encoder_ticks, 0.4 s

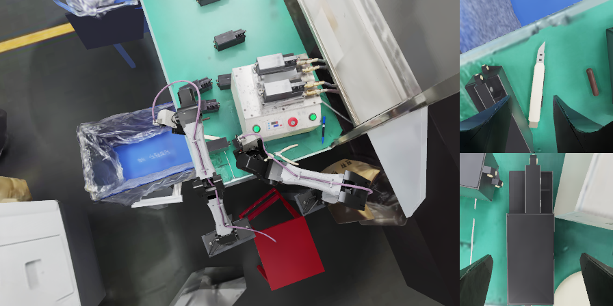R joints 49 93 62 -24 31 36, 301 17 102, 71 4 -70, 7 -100 2, 76. L joints -7 139 145 -87 -23 -69, 482 207 137, 18 37 -91, 90 -44 0, 36. Camera 172 147 1117, 15 -6 -99, -39 -92 0
2610,3110,2749,1779,2401,2454,76,1964,3631,3697,1056,1786,1263,36

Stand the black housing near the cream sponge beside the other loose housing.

2617,3130,2724,1844,2421,2462,75,1964,3631,3697,1056,1786,1263,35
